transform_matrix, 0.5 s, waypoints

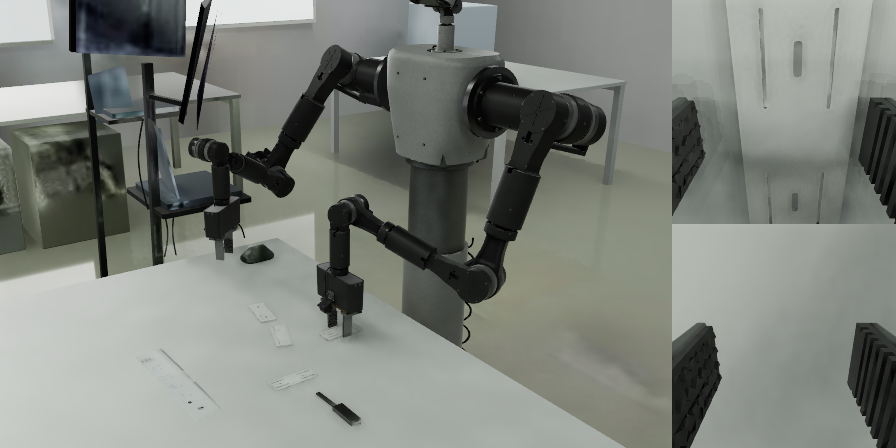R 498 -308 88, 1 0 -100, -79 -62 -1, 47. L 408 125 20, 1 1 -100, 0 -100 -1, 55. Camera 1333 1479 882, -53 -78 -34, -83 56 0
right matrix: 0.619 -0.785 0.006 0.498 -0.785 -0.619 0.002 -0.308 0.002 -0.006 -1.000 0.088; gripper: 0.047
left matrix: 1.000 0.000 0.010 0.408 0.000 -1.000 0.015 0.125 0.010 -0.015 -1.000 0.020; gripper: 0.055

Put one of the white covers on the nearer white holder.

right matrix: 0.619 -0.786 0.006 0.498 -0.786 -0.619 0.002 -0.308 0.002 -0.006 -1.000 0.088; gripper: 0.045
left matrix: 1.000 -0.001 0.003 0.404 -0.001 -1.000 0.009 0.121 0.003 -0.009 -1.000 0.015; gripper: 0.056
